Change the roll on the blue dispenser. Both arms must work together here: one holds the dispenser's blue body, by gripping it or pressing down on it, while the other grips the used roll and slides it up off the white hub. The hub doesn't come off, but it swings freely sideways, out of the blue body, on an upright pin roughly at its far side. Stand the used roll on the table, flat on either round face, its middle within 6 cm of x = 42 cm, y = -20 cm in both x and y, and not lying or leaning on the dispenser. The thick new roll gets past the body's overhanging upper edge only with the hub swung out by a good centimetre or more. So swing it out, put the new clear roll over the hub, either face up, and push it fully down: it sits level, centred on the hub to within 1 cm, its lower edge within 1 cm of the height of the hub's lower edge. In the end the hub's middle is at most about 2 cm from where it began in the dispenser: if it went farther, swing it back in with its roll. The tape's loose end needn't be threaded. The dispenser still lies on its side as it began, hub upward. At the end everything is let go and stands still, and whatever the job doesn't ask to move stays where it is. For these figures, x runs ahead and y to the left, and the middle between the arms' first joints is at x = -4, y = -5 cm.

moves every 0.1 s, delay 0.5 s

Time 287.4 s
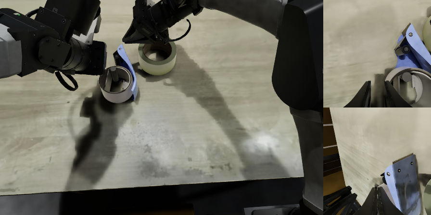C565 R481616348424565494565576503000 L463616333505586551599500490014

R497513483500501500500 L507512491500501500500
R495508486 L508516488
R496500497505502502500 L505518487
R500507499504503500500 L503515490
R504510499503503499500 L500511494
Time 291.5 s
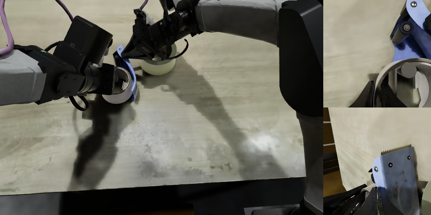C565 R479623343421561495561579506000 L466628329506585552599500489008

R505511499498501496500 L500500498498501501492
R505511499498501496500 L500499498498501501492
R505511499498501496500 L499499498498500501494
R505511499498501496500 L500498498498500501494
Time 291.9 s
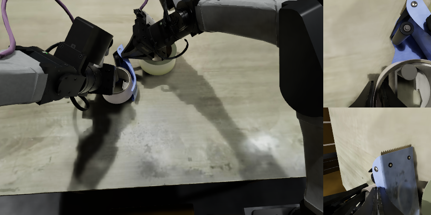C565 R479623343421561495561579506000 L466629330506585553599500489008

R505511499498501496500 L498498502498508501495
R505511499498501496500 L497498506498515501495
R505511499498501496500 L498497508498525501495
R505511499498501496500 L499497510499532501495
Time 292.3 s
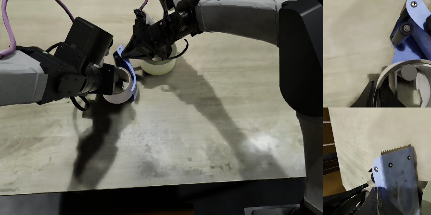C565 R479623343421561495561579506000 L466629330506585553599500489006

R505511499498501496500 L501493509499534501495
R505511499498501496500 L503490508500535500495
R505511499498501496500 L506481506500529500495
R505511499498501496500 L508473504500523499495
R505511499498501496500 L508466502500516499495
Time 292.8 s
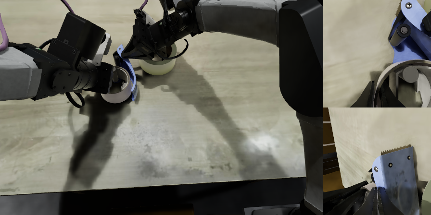C565 R479623343421561495561579506000 L465629332516586549595500468006

R505511499498501496500 L507461499500510498495
R505511499498501496500 L504459498500506497495
R505511499498501496500 L503456498501504497495
R505511499498501496500 L502461497501502497495
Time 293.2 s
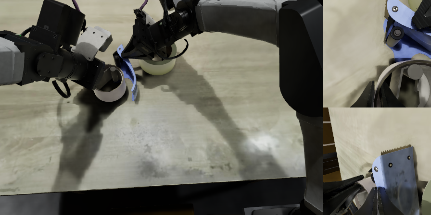C565 R479623343421561495561579506000 L464626334525586544585502447006

R505511499498501496500 L501468497501502497495
R501503499498501496500 L501475497501501497495
R497494500498501496500 L501478498501501497495
R497487500498501496500 L502479498501501497495
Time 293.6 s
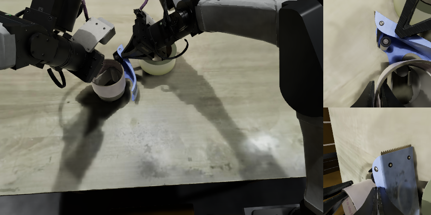C565 R479623343421561495561579506000 L466619334528587541581502441006

R496481500 L502480499502501496495
R500469501 L503480501502501496495
R503457502500499503500 L503480502503501496495
R501458503501498505500 L503480502503501496495
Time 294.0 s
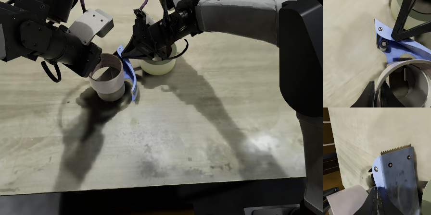C565 R479623343422563495562578505000 L465616334528587540581502441006

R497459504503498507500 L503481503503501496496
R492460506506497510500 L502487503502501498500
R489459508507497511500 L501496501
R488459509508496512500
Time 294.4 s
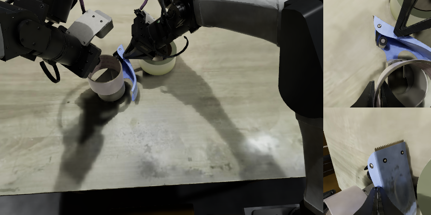C565 R481623342428569494569572500000 L465615333528588539580501441005

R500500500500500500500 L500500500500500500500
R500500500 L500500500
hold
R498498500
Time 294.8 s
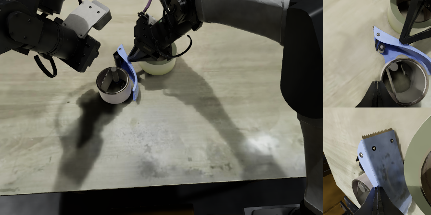C565 R484623340431572491573569496000 L466610334531585542580500440000

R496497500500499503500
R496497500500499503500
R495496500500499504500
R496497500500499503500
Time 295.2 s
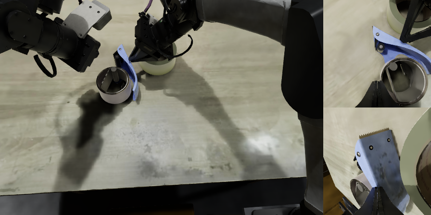C565 R485623340433574492574567496000 L466610334531586541580500440000

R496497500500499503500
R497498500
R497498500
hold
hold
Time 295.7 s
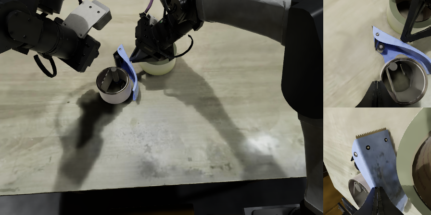C565 R484623340433574492574567496000 L466610334531586541580500440000

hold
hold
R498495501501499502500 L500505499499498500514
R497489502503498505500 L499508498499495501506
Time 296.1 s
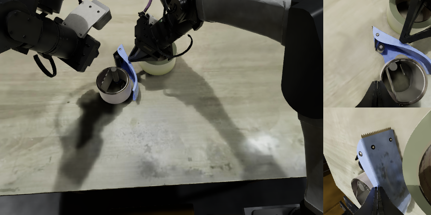C565 R484622340431572492573569496000 L466610334531585542580500440000

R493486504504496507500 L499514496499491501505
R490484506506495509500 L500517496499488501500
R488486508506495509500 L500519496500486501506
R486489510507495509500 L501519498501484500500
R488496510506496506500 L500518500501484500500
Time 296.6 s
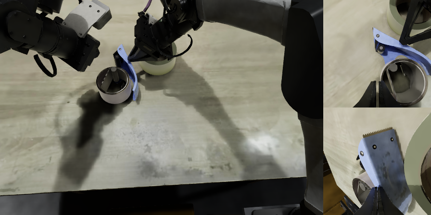C565 R483622340430571491571570497000 L466611334531585542581499442006

R490506509504498504500 L499515501501485500500
R494517506502498502500 L499511503501487500500
R496525504 L498512502501490501500
R501527501 L498511501500493501500
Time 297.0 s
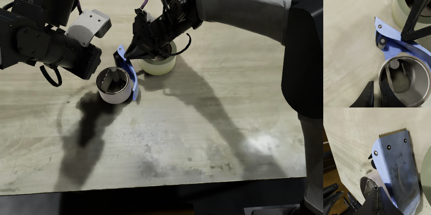C565 R480618341425566491566575502000 L466617331525586544587499451010

R504528498 L498510500499495502500
R505523497 L499508500499497502500
R503517499 L500508500499498502500
R502513501 L500508500
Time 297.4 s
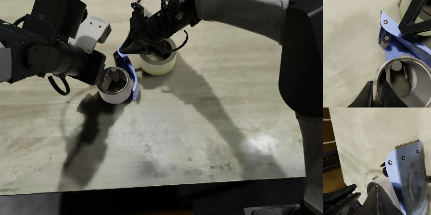C565 R478620343423564492563577505000 L466619331521585548592499461010

R502513500 L500508500
R503514499 L500509499
R503514499 L499508499
R503513499 L499506499
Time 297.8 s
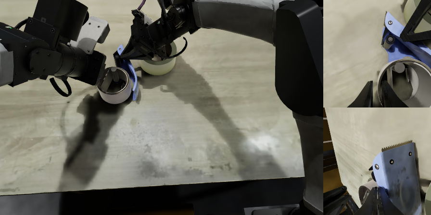C565 R479623342423563492563578506000 L465619332520585549593499463010

R503513499 L499503500
R503512498499501497500
R503512498499501496500
R504512498498501496500
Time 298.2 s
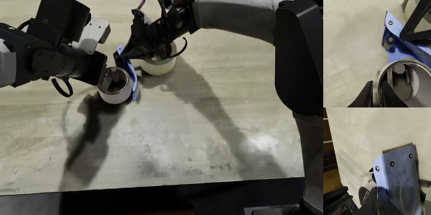C565 R479623342422562492562578507000 L466620331519585549593500464010

R504511499498502495500
R504511499498502495500
R504511499498502496500
R505511500498502496500
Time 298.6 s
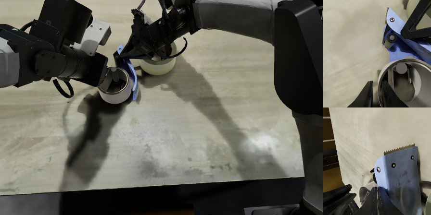C565 R478623342421560491560580508000 L465621331518586548593501464010

R505510500499502496500
R504510500499502496500
R504510500499502496500
R504510500499502496500
R504510500499502496500
R504510500499502496500
R504510500499502496500
R504510500499502496500
R504510500499502496500
R504510500499502496500
R504510500499502496500 L501510499500500500506
R504510501499502496500 L501519498500500500506
R504510501499502496500 L501525498
R504510501499502496500 L501524499
R504510500499502496500 L502515502
R504510500499502496500 L502510504
R504510500499502496500 L501508501501499499493
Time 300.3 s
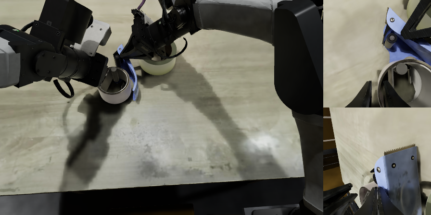C565 R478623342421560491560580508000 L465623331518586548593501464015

R504510500499502496500 L500507499500499500493
R504510501499502496500 L499506497
R504510500499502496500 L497506497
R504510500499502496500 L497506497
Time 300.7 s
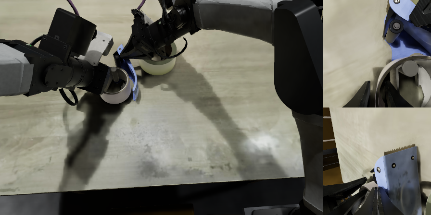C565 R478623342421560491560580508000 L466629331518585548593500464015

R504510500499502496500 L496506497
R504510501499502496500 L497504497
R504510501499502496500 L497502497
R505510501499502496500 L497501496498499501493
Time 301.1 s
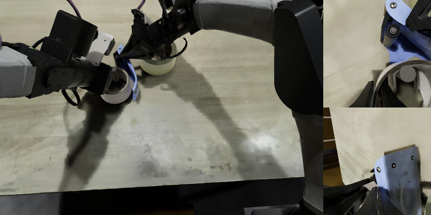C565 R478623342421560492560580508000 L467629332520585550593500463008

R504510500499502496500 L496500497498499502493
R504510500499502496500 L496499497498500502494
R504510500499502496500 L497498496498500502495
R504510501499502496500 L497498496498500502495
R504510501499502496500 L497498496
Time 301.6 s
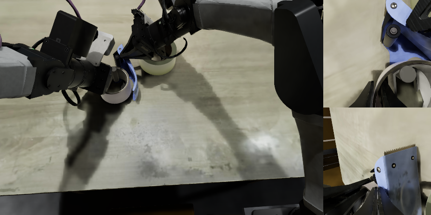C565 R478623342421560492560580508000 L467629332520585550593500464007

R504510500499502496500 L497498497
R504510500499502496500 L497498496
R504510500499502496500 L497499496
R504510500499502496500 L497499497
R504510501499502496500 L497499497
R504510501499502496500 L498498498
R504510501499502496500 L500498498
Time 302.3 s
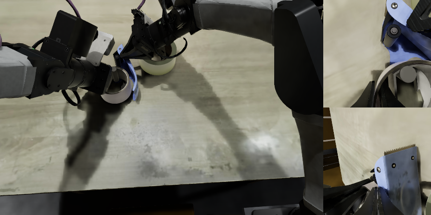C565 R478623342421560492560580508000 L466629332519585549593500464006

R504510500499502496500 L500498498
R504510500499502496500 L500498498
R504510500499502496500 L500499499
R505510501499502496500 L501499499
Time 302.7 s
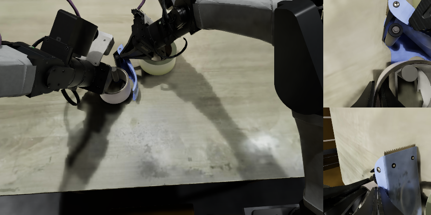C565 R478623342421560492560580508000 L466629332518585549594501465006

R505510501499502496500 L501499499
R504510500499502496500 L501499499
R504510500499502496500
R504510500499502496500 L501499499
R504510500499502496500
R504510500499502496500
R504510500499502496500 L501499502500506499495
R504510500499502496500 L500499505500512499495
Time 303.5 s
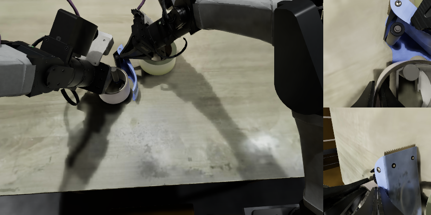C565 R478623342421560491560580508000 L465629331517586549594501465006

R504510500499502496500 L502498506500518499495
R504510500499502496500 L503497507500522499496
R505510501499502496500 L504494506500519499496
R505510500499502496500 L505493505500515499496
R505510501499502496500 L506489504500510499496
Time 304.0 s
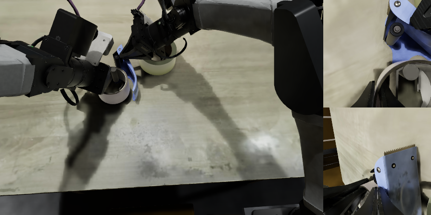C565 R478623342421560491560580508000 L465629332519586548592501462006

R505510501499502496500 L506485504500506499496
R505510501499502496500 L506479504501504498496
R505510501499502496500 L506473504501503498496
R505510501499502496500 L505469505502502497496
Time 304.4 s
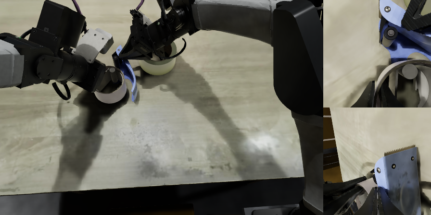C565 R478623342421560491560580508000 L465627332526586544585501447006

R505510501499502496500 L505468505502501497496
R506510501499502496500 L505470506502501497496
R506510502499502496500 L504471506502501497496
R506510501499502496500 L504476506502501497496
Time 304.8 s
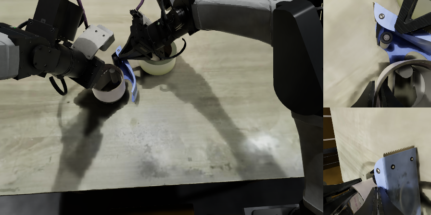C565 R478623342421560491560580508000 L465624332527587541583501444006

R505509501499502496500 L504479505503501497496
R501501501499502496500 L504482510505500497496
R497493501499502496500 L505482514506500496496
R496486501499502496500 L507483517507500496496
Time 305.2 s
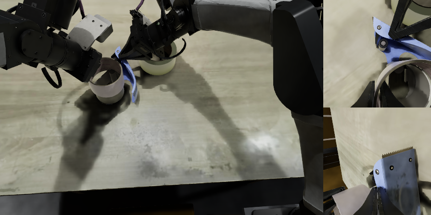C565 R478623342421560491560580508000 L465616331527588539582500443006

R497479502499503497500 L507483519508500496496
R503468503 L507484520509499496496
R507456503 L507484520509499496496
R505457502 L507485519508499496496
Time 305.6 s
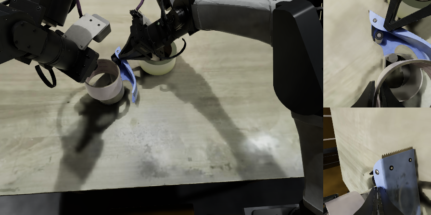C565 R478623342422562490561579507000 L464615328526590536582499442005

R502457502502500504500 L506488516507499496496
R498458502503499506500 L504493510505499497496
R495457502504498507500 L501498505
R493457501505498508500
